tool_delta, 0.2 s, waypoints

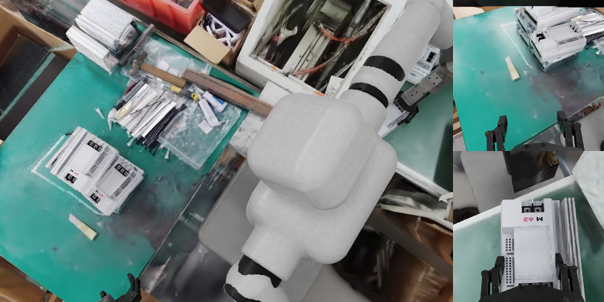R 548 1342 440, -49 79 -36, -60 -1 80, 67. L -275 1130 -86, -43 58 69, 83 -4 55, 72. Camera 1414, 0 97 23, 100 0 0

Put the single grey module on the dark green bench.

R497497495501499500459
